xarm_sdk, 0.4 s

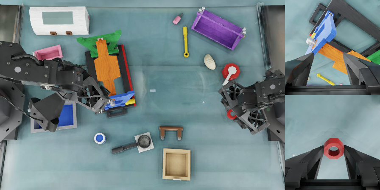R -12 -273 43, 0 -2 -100, -82 -57 1, 29. L 25 123 138, 10 -26 -96, 68 73 -13, 47. Camera -155 2 783, 26 0 -97, 1 -100 0
right.set_servo_cartesian([-12.5, -272.9, 42.7, 179.3, -0.6, -55.6])
right.set_gripper_position(381)
left.set_servo_cartesian([25.1, 123.0, 138.3, -172.5, 14.6, 139.0])
left.set_gripper_position(609)

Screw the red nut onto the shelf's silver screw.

right.set_servo_cartesian([-11.7, -268.4, 45.8, 179.8, 0.1, -56.0])
right.set_gripper_position(0)
left.set_servo_cartesian([33.8, 115.5, 149.5, -172.9, 9.3, 156.9])
left.set_gripper_position(624)
